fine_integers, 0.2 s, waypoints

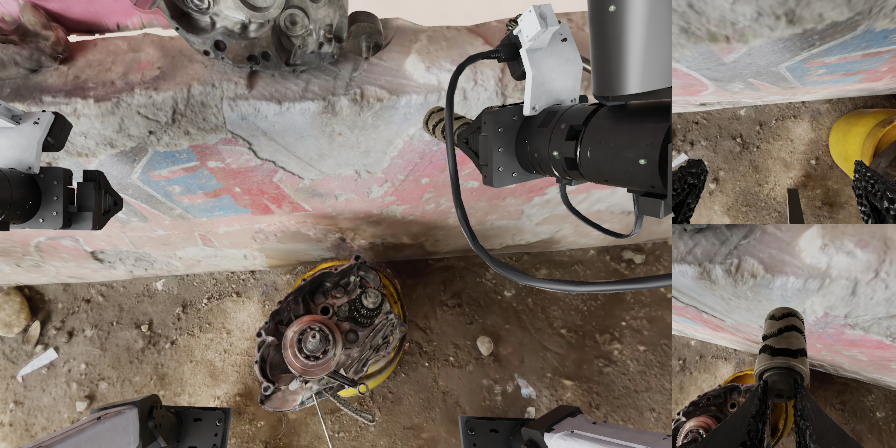R 315 -132 397, 61 35 -71, 34 -93 -16, 18. L 274 346 312, 44 -1 -90, 0 -100 1, 94. Camera 57 3 705, 44 3 -90, 3 -100 -2
31492,-13223,39678,-26426,-3843,-10259,1796,27423,34593,31160,30490,36,7111,9400

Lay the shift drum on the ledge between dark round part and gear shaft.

35021,-14115,45178,-25241,-3922,-12260,0,27412,34584,31165,30487,32,7111,9400
